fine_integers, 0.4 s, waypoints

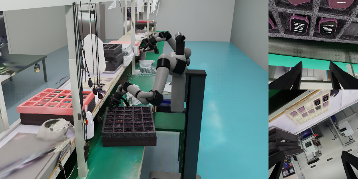R 279 -248 562, 79 2 -62, 29 87 39, 89. L 466 106 191, 50 16 -85, -31 95 -1, 43. Camera 42 1792 968, 14 -93 -34, -99 -15 0
27908,-24825,56211,5575,21841,2916,8924,46649,10602,19147,-4123,25570,1066,4328

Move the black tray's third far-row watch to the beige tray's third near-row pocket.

27908,-24825,56211,5575,21841,2916,8924,46514,13413,13237,-5168,25473,1532,4312
